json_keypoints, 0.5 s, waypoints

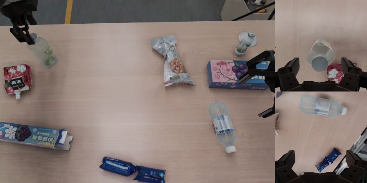R 340 -284 261, -13 39 -91, -95 -31 1, 85. L 627 321 186, 2 -3 -100, -100 -6 -2, 69. Camera 141 -1 772, 41 -1 -91, -4 -100 -1
{"right": {"points": [355.7, -331.0, 370.5, 389.8, -268.2, 260.8, 289.9, -300.5, 261.5]}, "left": {"points": [624.8, 324.8, 305.5, 582.4, 318.3, 184.9, 671.6, 324.0, 186.3]}}

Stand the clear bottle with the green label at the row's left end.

{"right": {"points": [354.8, -331.7, 370.8, 389.0, -267.9, 261.6, 289.4, -301.0, 261.5]}, "left": {"points": [623.9, 333.6, 314.3, 579.0, 329.2, 194.4, 668.3, 336.5, 194.2]}}
